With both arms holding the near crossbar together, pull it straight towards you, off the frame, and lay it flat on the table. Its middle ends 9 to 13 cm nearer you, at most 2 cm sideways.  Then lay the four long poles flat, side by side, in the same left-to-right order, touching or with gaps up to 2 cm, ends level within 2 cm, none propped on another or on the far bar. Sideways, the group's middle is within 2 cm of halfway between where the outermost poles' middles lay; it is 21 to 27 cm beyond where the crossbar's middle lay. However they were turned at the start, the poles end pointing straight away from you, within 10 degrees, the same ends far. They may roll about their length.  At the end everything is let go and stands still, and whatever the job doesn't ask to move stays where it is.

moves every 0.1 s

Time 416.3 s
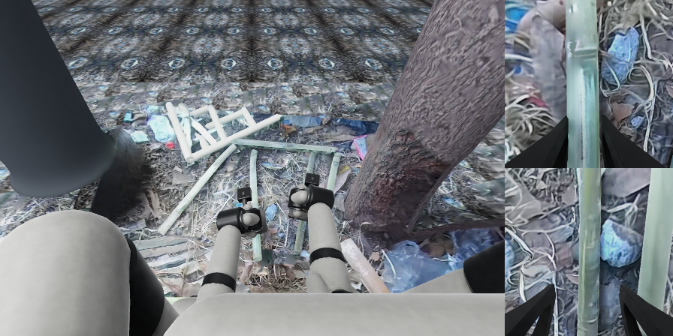C545 R540675365511590543597500476054e534602270 L501681359523584549596471504025e478607260

R501521502494501501500e491487521 L509506501e514500501
R500521503495501500500e490485523 L510504502e515500500
R492519505497500502500 L510504500
R493514505 L506505499
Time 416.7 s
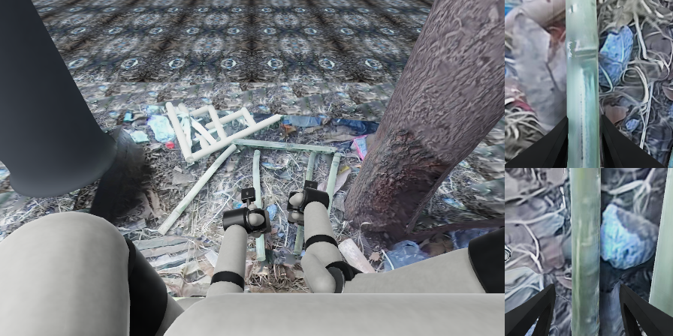C545 R540684365511593536597499475054e532597278 L503682359523584549596471503025e482607261

R499510505 L502504499
R501506503501500500460 L501502500
R500503500500500500460e496498502 Le506501498
R501501500500500500462e496499500 Le506501498
